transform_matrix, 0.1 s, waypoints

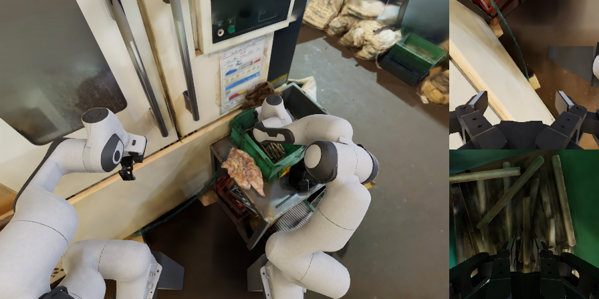R 653 -256 79, 9 -1 -100, 37 -93 4, 25. L 331 304 314, 2 -1 -100, -100 0 -2, 85. Camera -84 -48 1138, 53 0 -85, 2 -100 1
right matrix: 0.923 0.374 0.091 0.653 0.376 -0.926 -0.009 -0.256 0.081 0.042 -0.996 0.079; gripper: 0.025
left matrix: 0.003 -1.000 0.016 0.331 -1.000 -0.003 -0.013 0.304 0.013 -0.016 -1.000 0.314; gripper: 0.085

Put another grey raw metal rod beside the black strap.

right matrix: 0.921 0.378 0.095 0.660 0.380 -0.925 -0.007 -0.256 0.085 0.043 -0.995 0.077
